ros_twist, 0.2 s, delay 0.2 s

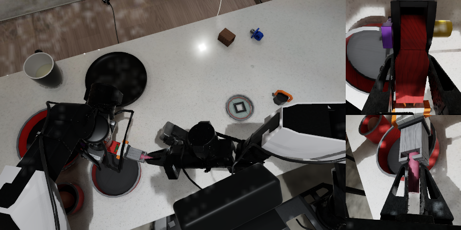R 290 66 95, 38 82 -43, 65 -57 -50, 12. L 379 170 97, 13 16 -98, 76 -65 -1, 34. Camera 186 51 718, 29 -13 -95, -41 -91 0

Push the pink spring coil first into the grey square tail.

right_twist: {linear: {x: 0.000, y: 0.000, z: 0.000}, angular: {x: 0.00, y: 0.00, z: 0.00}}
right_gripper: {position: 0.023}
left_twist: {linear: {x: 0.000, y: 0.000, z: 0.000}, angular: {x: 0.00, y: 0.00, z: 0.00}}
left_gripper: {position: 0.000}
